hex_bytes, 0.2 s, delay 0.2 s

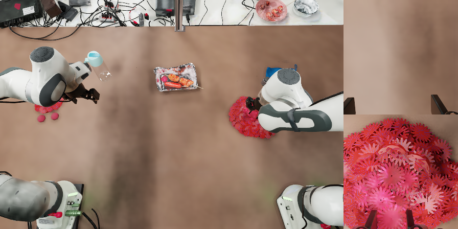R 368 980 380, 1 100 1, 78 0 -62, 36. L -404 888 410, 0 100 0, 100 0 -1, 87. Camera 1070, -2 93 36, 100 2 0

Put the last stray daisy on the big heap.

806804836800800800FEA800800800800800800004
